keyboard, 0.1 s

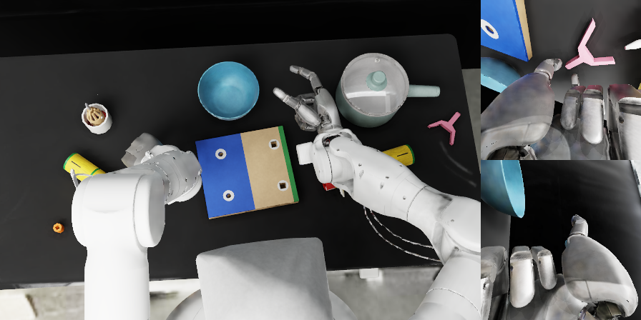R 94 1145 485, -89 -1 46, -36 -61 -71, 95, tips -70 -37 198, -72 -152 197, -30 -76 98, -10 -80 92, 9 -86 81. L -194 1258 357, 11 99 9, -95 8 31, 35, tips -46 75 194, -47 119 194, -25 80 97, -5 82 91, 13 87 82. Camera 1283, 0 96 26, 100 0 0

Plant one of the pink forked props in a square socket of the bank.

L> f3 x1
